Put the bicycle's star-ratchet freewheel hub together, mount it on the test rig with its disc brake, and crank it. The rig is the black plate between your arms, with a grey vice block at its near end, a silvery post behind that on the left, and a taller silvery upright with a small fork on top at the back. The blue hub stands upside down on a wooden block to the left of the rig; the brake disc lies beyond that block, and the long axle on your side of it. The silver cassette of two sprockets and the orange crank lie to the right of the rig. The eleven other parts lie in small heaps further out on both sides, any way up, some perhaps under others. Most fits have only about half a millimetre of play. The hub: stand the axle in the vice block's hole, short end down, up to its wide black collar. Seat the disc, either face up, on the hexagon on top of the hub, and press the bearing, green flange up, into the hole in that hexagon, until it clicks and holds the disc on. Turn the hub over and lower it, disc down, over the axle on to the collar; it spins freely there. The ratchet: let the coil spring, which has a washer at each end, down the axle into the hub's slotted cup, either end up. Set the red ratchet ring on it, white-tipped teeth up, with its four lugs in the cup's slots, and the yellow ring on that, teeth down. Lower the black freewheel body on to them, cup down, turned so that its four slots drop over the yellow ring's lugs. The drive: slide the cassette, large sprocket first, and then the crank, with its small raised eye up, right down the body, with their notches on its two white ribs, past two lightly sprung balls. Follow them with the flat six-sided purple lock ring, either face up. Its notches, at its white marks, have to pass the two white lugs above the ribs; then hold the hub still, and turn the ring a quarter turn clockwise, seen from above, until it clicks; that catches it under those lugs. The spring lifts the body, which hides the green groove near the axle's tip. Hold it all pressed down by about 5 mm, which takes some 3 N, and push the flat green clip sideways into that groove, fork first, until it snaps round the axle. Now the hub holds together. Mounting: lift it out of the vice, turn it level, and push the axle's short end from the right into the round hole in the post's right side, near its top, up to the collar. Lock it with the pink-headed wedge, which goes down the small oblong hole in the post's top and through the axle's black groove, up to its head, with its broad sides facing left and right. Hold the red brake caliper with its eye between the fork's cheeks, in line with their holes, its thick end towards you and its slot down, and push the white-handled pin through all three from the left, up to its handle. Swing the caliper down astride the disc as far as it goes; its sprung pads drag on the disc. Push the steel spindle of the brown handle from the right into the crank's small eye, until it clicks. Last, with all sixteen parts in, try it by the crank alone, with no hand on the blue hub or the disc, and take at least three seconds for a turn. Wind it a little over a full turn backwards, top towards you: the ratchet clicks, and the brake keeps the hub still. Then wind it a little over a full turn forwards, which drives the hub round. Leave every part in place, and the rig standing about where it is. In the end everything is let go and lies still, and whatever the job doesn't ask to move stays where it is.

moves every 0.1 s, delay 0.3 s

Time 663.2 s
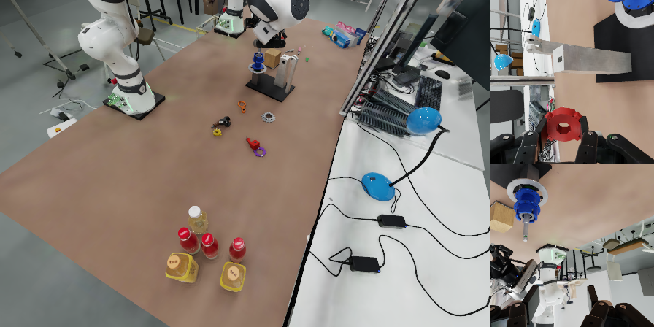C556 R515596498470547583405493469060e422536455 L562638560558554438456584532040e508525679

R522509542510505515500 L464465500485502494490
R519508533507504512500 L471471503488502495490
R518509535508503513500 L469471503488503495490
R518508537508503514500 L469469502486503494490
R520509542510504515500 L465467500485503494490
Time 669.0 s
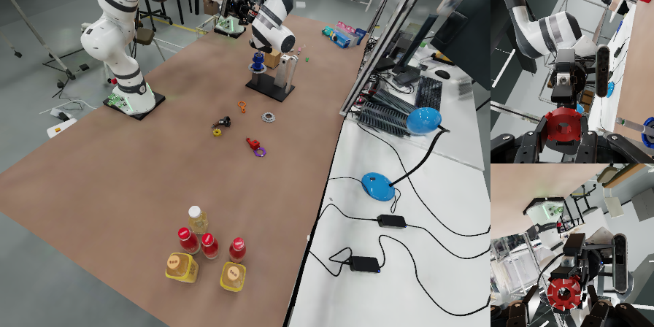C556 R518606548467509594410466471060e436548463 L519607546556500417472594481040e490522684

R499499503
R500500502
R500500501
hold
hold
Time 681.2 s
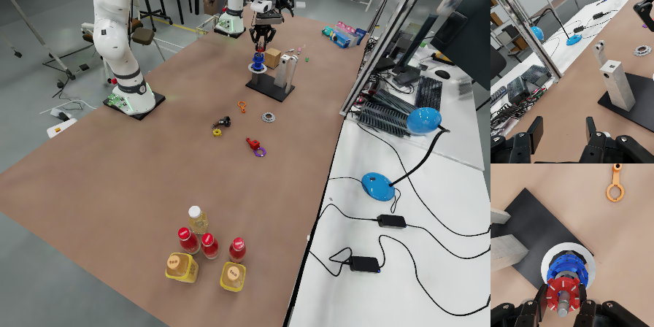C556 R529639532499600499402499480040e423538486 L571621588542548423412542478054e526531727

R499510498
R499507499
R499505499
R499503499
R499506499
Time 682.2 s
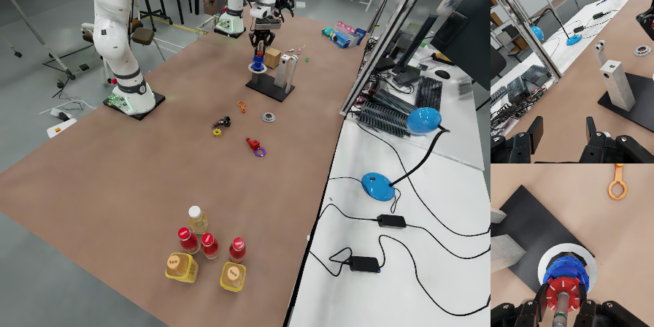C556 R529644532500600499402499480040e424539486 L571621588542548423412542478054e526531727

R499503499
R499503499
R499502499
R499502498
R499502498
R499502498
R499502498
R499502498
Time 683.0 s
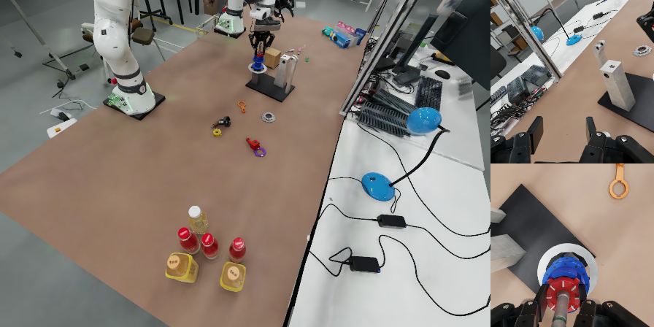C556 R529645532500600499402500480040e424539486 L571621588542548423412542478054e526531727

R499502498
R499502498
R499502498
R499502498499500500514
R499502498499500500514
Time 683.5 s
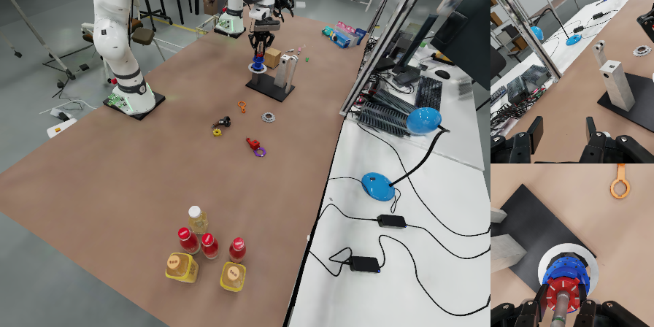C556 R529645532501600499402501480040e423538486 L570621588542548423412542478054e526531727

R499502499500500500514
R498501500500500501508
R498499501
R498499502
R498499502
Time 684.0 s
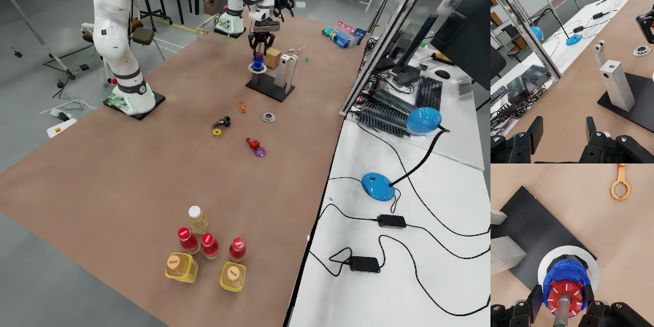C556 R529646531502600499402501480054e423538486 L570621588542548423412542478054e526531727

R498499502
R498499502
R498499502
R498499502
R497481500500500501511
R496463498500500501511
R490465485500500501507
R485470473
R481481462501499500500
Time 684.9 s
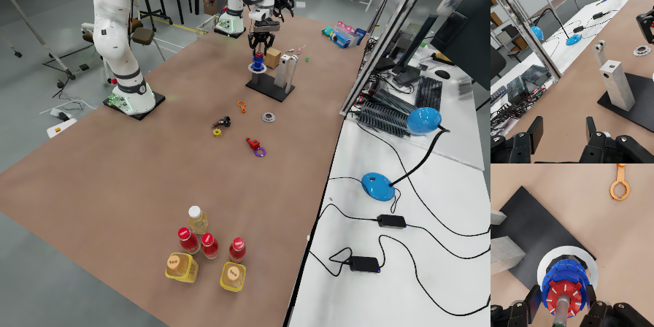C556 R528645531501600498402501480061e422538486 L570621588542548423412542478054e526531727

R476495454
R474504453502497500500
R474508455503496499500
R480505469503497499500
R480505470504497498500
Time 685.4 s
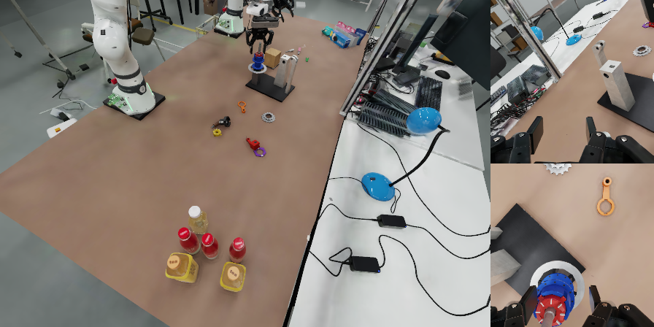C556 R524639521500600496402499481065e417533482 L570621588542548423412542478054e526531727

R480505469504497498500
R479506464504497498500
R483503471504497498500
R483503470503498498500
R482504469503497497500
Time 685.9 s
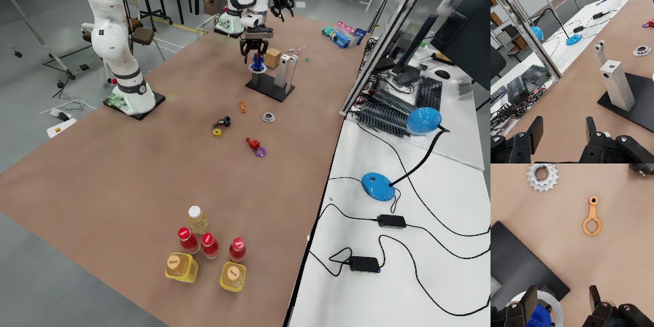C556 R517645507499600496402498479065e412529478 L570621588542548423412542478054e526531727

R480506465503497497500
R484503472503497497500
R484503470504498497500
R484503469504497497500
R482505464503497497500
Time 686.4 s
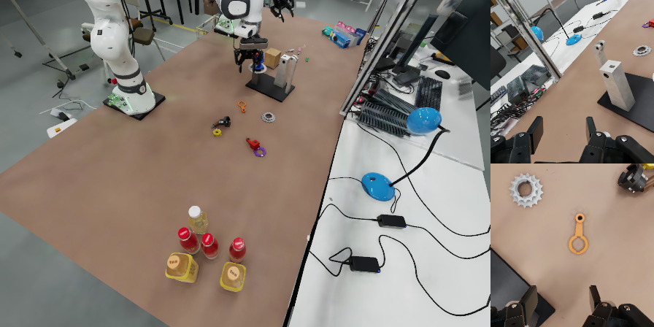C556 R510650494498600496403497478065e407527475 L570621588542548423412542478054e526531727

R486502471503498497500
R485503470503498497500
R484504469503497497500
R483506465503497497500
R487503472503498497500
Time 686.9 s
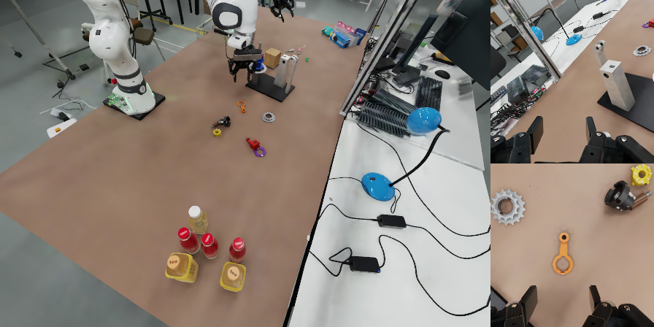C556 R504655482498600497403497477065e403525472 L570621588542548423412542478054e526531727

R487503470503498497500
R486503469503497497500
R484505464503497497500
R488502472502497497500
R488503470502498497500
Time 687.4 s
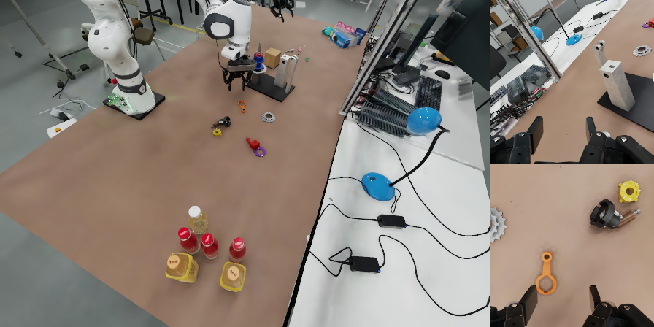C556 R497660470498600497403497475065e401524469 L570621588542548423412542478054e526531727

R487504469502497496500
R485506464502497496500
R489503470502498496500
R488503469502498497500
R488504468502498496500
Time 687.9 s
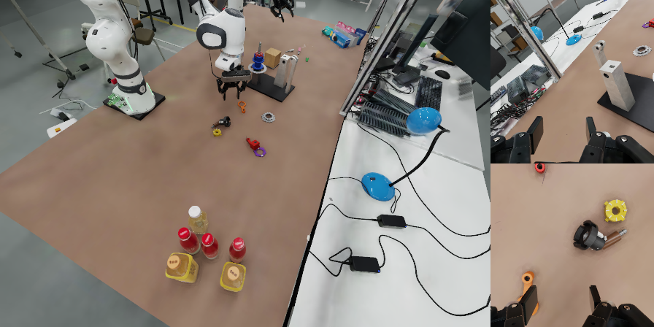C556 R491665458497600498404497474065e400524467 L570621588542548423412542478054e526531727

R486506463502497496500
R491503471502498496500
R490504470502498497500
R490506468501497497500
R492505470501497497500
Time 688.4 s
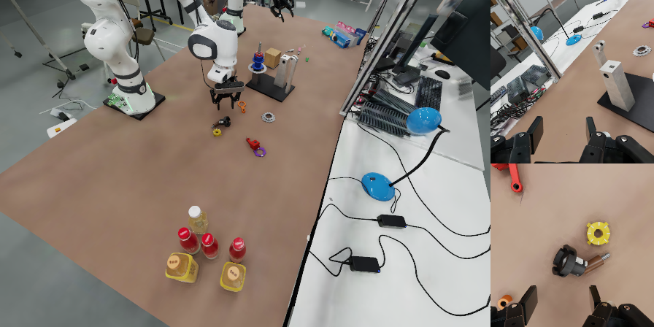C556 R484669445497600499404497473065e400524464 L570621588542548423412542478054e526531727

R492508469501498497500
R494509471501498497500
R496509474501498497500
R499507478501498497500
R501508483501498497500
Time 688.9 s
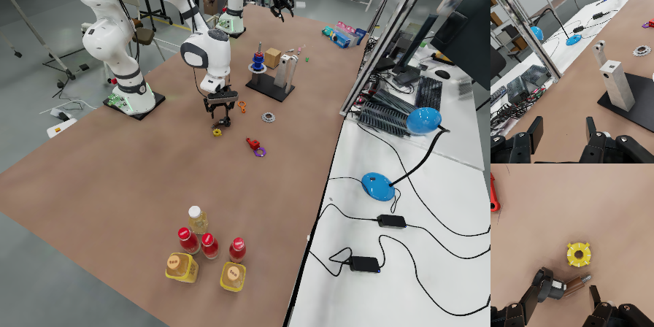C556 R478672435497600499404497472065e400524462 L570621588542548423412542478054e526531727

R503508487500498497500
R504508490500498497500
R505508491500498497500
R505507491500499497500
R505507490500499497500
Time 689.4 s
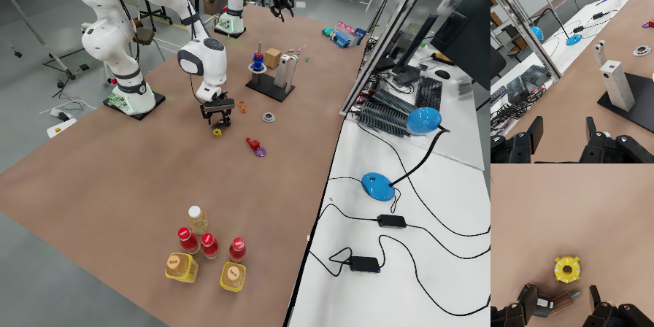C556 R476676429497600500404497471065e402525460 L570621588542548423412542478054e526531727

R505506490500499497500
R505504491500498496500
R506501492500498496500
R506499494500499497500
R506498495500499497500
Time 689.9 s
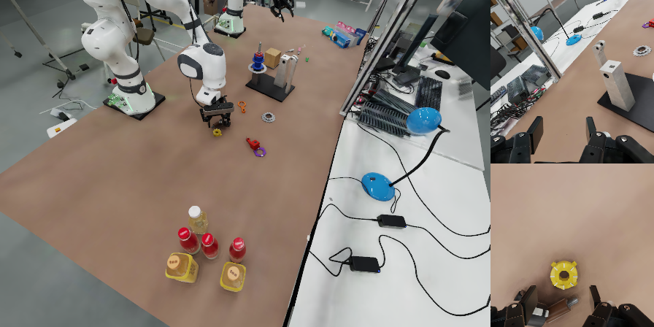C556 R475680428497600500404497471065e405526459 L570621588542548423412542478054e526531727

R507497495500499497500
R507497495500499497500
R506497496
R504498497
R503499499
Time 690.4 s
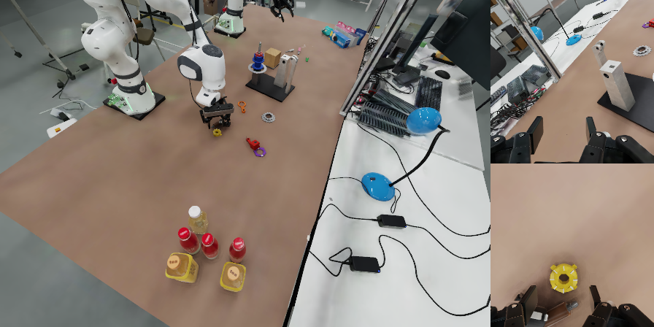C556 R475681427498600499405498470065e406527459 L570621588542548423412542478054e526531727

R502499500
R502499501
hold
hold
hold
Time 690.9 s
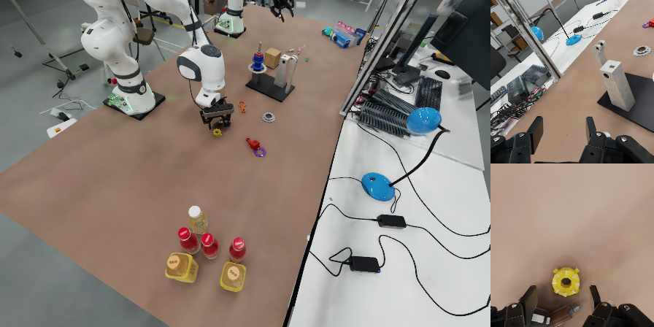C556 R476680426500600499405500469065e406527459 L570621588542548423412542478054e526531727

hold
hold
hold
hold
hold
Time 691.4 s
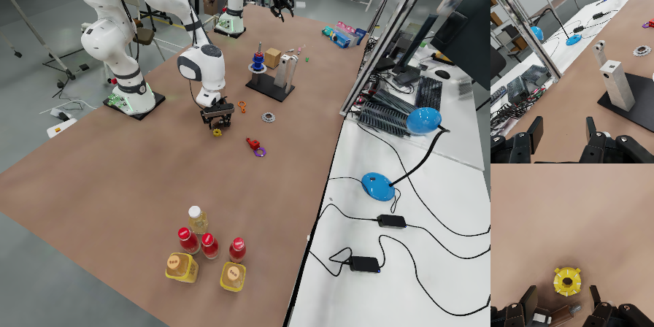C556 R476680426500600499405500469065e406527458 L570621588542548423412542478054e526531727

R499509500
R498516500
R498518500
R499521499
R499520498
R500518498500500500500
R501516498
R501515497
R502511497
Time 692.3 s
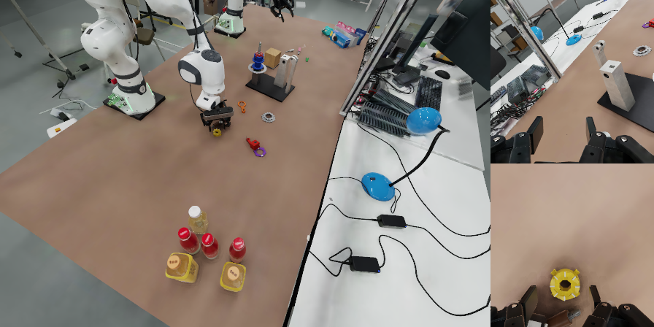C556 R476685426500600500405500470065e410528458 L570621588542548423412542478054e526531727

R502511498
R502511498
R502510498
R502508498
R502506498
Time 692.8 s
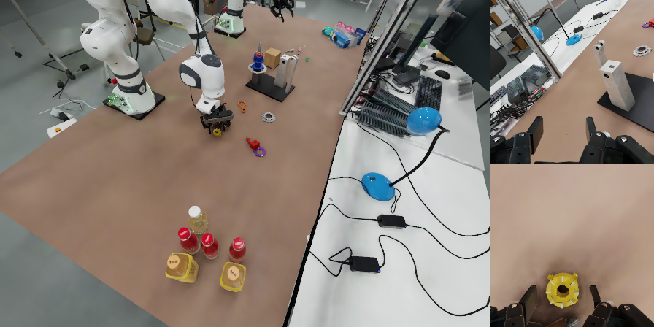C556 R475689426499600500404500470065e413530457 L570621588542548423412542478054e526531727

R502504498
R502504499
R501503499500500499460
R501503499500500500460
R500502499500500500460
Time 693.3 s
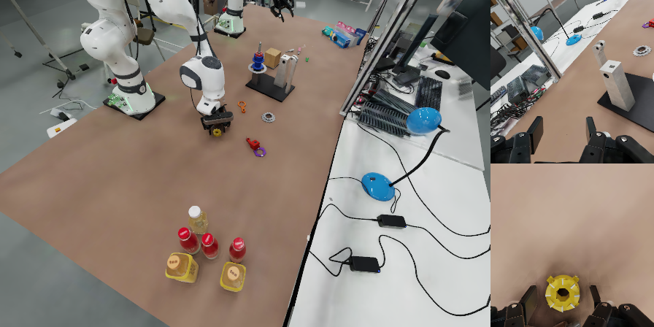C556 R476690426500600500405500470065e414531456 L570621588542548423412542478054e526531727

R500500500500500500460
R500500500500500500460
R499500500500500500460
R499500500500500500460
hold
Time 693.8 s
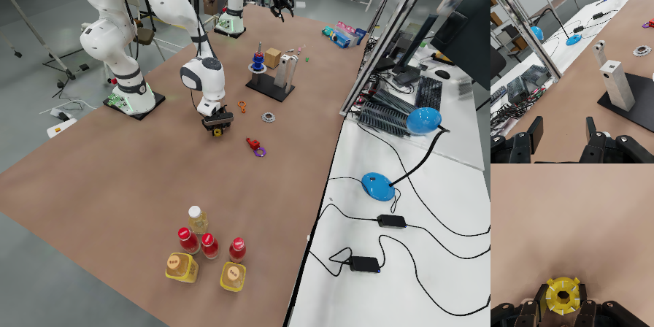C556 R476691426500600500405500470040e415532456 L570621588542548423412542478054e525531727

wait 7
R500485503501500501490 L487497495501501495500
R500470505502500502490 L473494490501501489500
R500466505 L472495490501501489500
R504460516506500504490 L469499491502499487508e492497501
R505458526508499506490 L471500493503498487508e494498501
R508458535511499508490 L470498494503498485506
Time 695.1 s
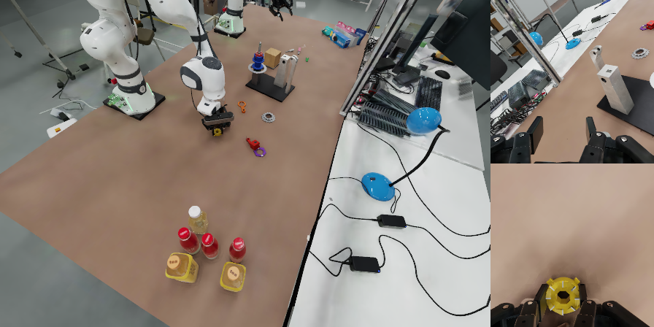C556 R476689426500600501405500470040e414531456 L566618585543546422414546480054e524530727

R507468530509499507490 L478498498502498488500
R509471533509499507490 L477497498502498487500
R509473536510499508490 L476497498503497486500
R510472542512499509490 L470495495504497484500
R509476534510500507490 L477498498504497487500
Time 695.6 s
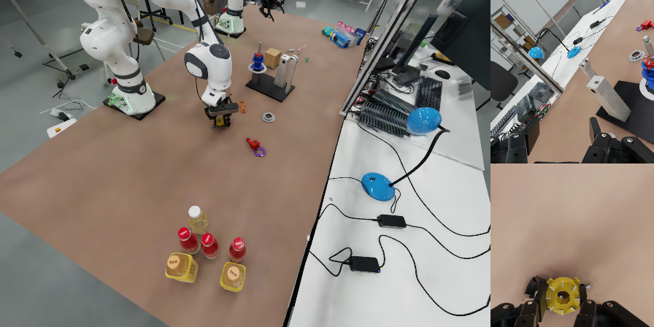C556 R479678434494599511405497469040e407527459 L554617580548540422421558481062e520527725

R510475534510500507490 L475499496504497486500
R509474536510499508490 L473498495505496484500
R511471540512499509490 L466495492505496482500
R510477532509499508490 L472497494505497485500
R511477532509499508490 L471498494505497484500
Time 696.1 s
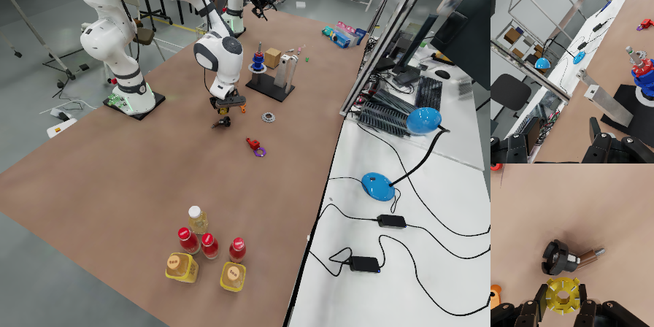C556 R482671446486596523406494467040e407527460 L543614577554533423431570482062e516525721

R511478534510499509490 L472497494506496483500
R512477539512500510490 L468495493506495481500
R510482531509500509490 L475497495505496485500
R511481531509500509490 L474496493506495484500
R511480534509500510490 L475494491507494483500
